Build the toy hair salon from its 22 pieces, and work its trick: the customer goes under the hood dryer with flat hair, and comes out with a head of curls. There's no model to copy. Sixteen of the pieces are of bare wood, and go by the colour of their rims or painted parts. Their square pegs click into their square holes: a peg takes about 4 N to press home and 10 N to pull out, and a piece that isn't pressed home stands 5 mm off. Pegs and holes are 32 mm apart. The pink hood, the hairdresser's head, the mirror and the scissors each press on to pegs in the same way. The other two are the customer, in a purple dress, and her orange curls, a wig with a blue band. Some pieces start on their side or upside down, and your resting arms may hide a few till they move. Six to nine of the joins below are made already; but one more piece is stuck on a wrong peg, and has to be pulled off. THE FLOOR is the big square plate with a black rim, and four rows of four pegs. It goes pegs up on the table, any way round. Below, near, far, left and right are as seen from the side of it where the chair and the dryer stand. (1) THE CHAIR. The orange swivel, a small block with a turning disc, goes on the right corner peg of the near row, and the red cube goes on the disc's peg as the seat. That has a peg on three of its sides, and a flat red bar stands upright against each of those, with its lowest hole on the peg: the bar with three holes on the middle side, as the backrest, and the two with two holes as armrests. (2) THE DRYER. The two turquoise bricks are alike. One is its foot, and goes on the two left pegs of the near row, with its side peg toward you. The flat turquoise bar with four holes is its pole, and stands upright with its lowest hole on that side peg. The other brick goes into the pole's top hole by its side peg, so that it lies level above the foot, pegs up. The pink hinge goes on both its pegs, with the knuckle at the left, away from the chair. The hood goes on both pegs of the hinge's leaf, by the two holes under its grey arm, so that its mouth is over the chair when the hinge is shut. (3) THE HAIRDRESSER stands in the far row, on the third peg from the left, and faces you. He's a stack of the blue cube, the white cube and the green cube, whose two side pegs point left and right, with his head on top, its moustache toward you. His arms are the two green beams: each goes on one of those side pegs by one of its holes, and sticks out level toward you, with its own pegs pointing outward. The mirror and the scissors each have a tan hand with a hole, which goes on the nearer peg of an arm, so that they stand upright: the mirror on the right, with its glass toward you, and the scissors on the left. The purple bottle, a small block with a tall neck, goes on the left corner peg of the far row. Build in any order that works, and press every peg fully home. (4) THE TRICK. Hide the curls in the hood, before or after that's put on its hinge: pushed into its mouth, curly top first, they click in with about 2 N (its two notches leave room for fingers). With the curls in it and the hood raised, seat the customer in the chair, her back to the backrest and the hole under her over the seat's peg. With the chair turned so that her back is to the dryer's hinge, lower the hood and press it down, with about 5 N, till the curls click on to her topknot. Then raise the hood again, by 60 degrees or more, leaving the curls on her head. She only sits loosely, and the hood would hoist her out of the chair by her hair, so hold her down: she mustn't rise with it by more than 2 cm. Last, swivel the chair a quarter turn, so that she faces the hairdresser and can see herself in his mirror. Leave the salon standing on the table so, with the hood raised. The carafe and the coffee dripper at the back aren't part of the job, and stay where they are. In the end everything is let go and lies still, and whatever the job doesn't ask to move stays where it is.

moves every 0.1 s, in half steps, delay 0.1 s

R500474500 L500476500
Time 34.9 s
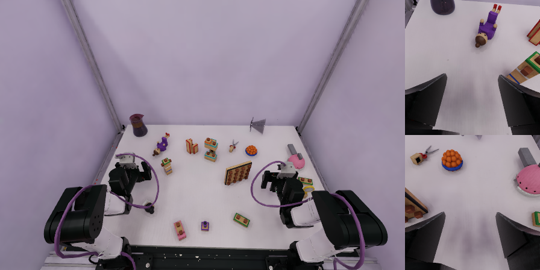C545 R584687369504522597600498496085 L427683380506518598600491496085

R500446500 L500450500
R500402500 L500408500
R500368507 L499368506506500501500
R495360504495500501500 L505356499500500500500
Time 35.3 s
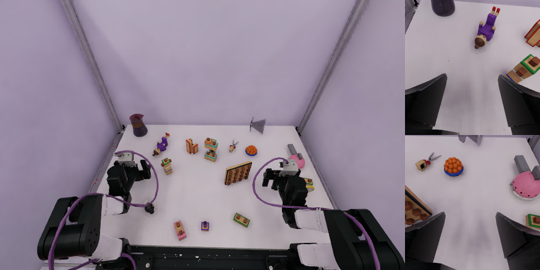C545 R584677369504519598600498496085 L427676379506518598600491496085

R492376493481500501500 L512370486489500496500
R480398482466498503500 L526392467472500493500
R471408474458498506500 L537408452462500490500
R455422470451496509500 L549420436453498489500
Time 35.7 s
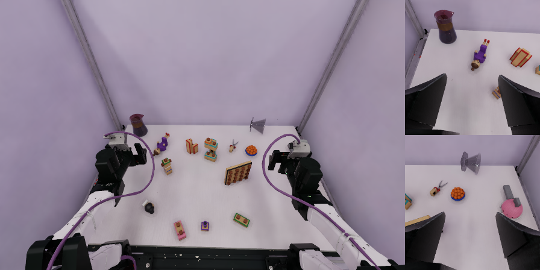C545 R584650371504516599600499496085 L429649380507513599599491495085

R449430464448498510500 L554432423448496491500
R451442460448500507500 L553442415447494495500
R455454462447502504500 L548448412447492500500
R462466462449504501500 L538454414451490504500
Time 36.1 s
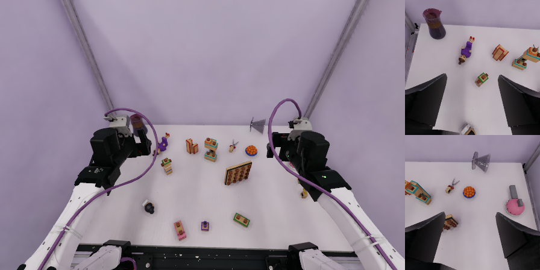C545 R575631369499532595600502500085 L440631372511528595599487493085

R466466462454504499500 L531458421454488508500
R474470462463504497500 L525468429458486513500
R479468465467506497500 L520470433463486513500
R486476469474506497500 L512474440469486514500
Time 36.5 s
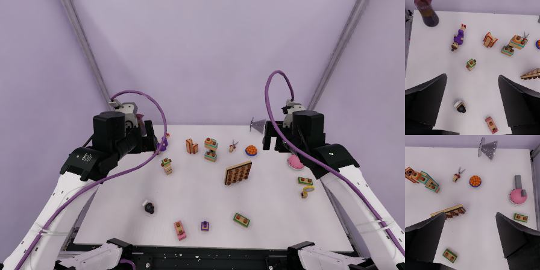C545 R568623366498548588600502501085 L450618363511543589599488493085

R489480475479506497500 L502476448476486514500
R494488478483506497500 L494484458481486512500
R498494483489504498500 L490488464486486513500
R500494488494504499500 L490488473490488510500
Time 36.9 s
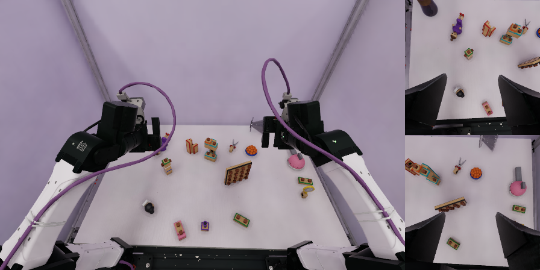C545 R566619364500556583600500500085 L455613356508553585600493495085

R501496491 L491484479492490509500
R499492495 L492484482494492506500
R497488498 L492490486497492505500
R496486500 L491490488497492505500
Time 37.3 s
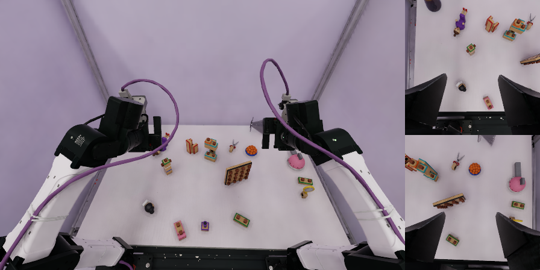C545 R567621363501559581600499500085 L455611353505556583600497497085

R497486501 L493488489497492505500
R497486501 L497482489500494504500
R496486502 L497484489500494504500
R496486502 L492490491500494504500
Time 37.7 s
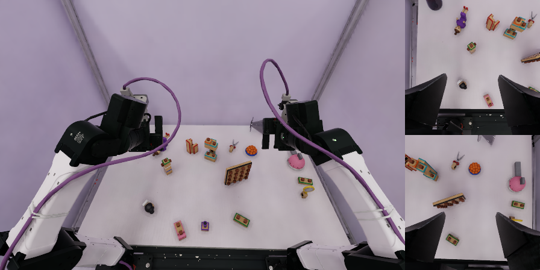C545 R567621363501559581600499500085 L456609352503557582600499497085

R496486502 L489492496499492502500
R497484501 L488496497499492502500
R497486501 L489496498500494500500
R497486501 L491496499502494501500
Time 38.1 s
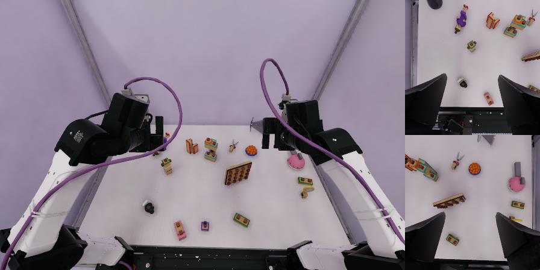C545 R567620363501559581600499499085 L457609351503558582600500497085

R497490501 L491494499502494501500
R497490501 L491494499503494499500
R497492501 L491494499503494499500
R496492500 L491494499503494499500
R497492501 L491494499
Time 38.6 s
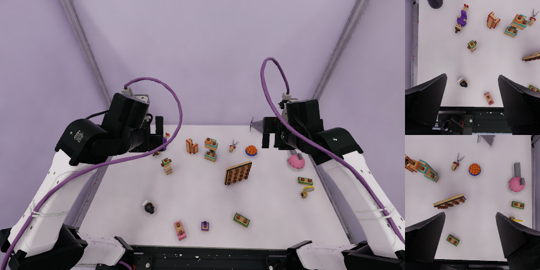C545 R566620363501559581600499499085 L457609351502558581600500497085

R497494501 L491494499502494501500
R500494500 L491494499502494501500
R500494500 L491494499
R498494499 L491494499503494499500
R498494499 L490494501503494499500
R500494500 L493492500
R500494500 L493494500
R500494500 L493494500
R500494500 L493494500
R500494500 L491494499
R500494500 L493492500
L490494501
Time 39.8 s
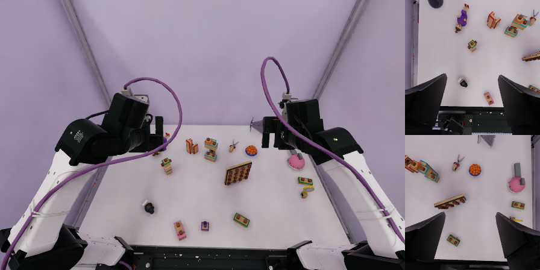C545 R566619363501558581600500499085 L456609351502558581600500497085

L491494499
L493494500
L493494500
L491494499
R491524499502496501500 L490494501
R485548498506492501500 L493492500
R477576496508488502490 L493494500
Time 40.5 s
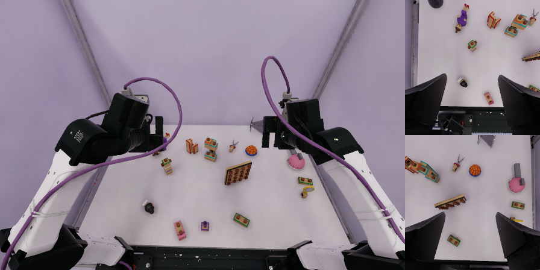C545 R566620363501558581600500499085 L456609351502558581600500497085

R473580498514484504490 L493494500
R471560506522482506492 L491494499
R465552512526480508492 L490492501
R462554515528478507493 L493494500
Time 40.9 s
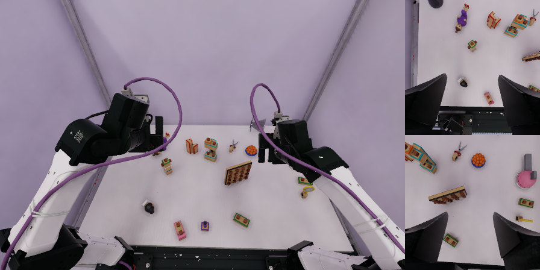C545 R564636360498559580600499503075 L456609351502558581600500497085

R458560513527478506495 L493494500
R467538513524482507500 L493494500
R466536515524482507493 L491494499
R466538515526480508493 L491494499
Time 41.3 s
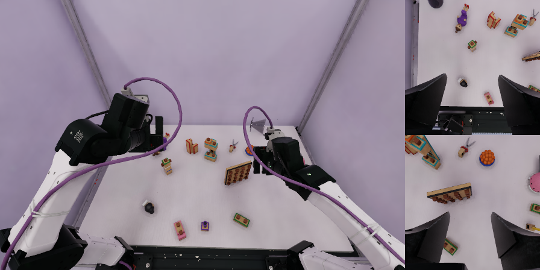C545 R560648359491555583599500510068 L456609351502558581600500497085

R463556509525478505495 L493492500
R462566506525476505500 L491492499
R458562508527476506500 L491494499
R462546510527478506500 L491492499
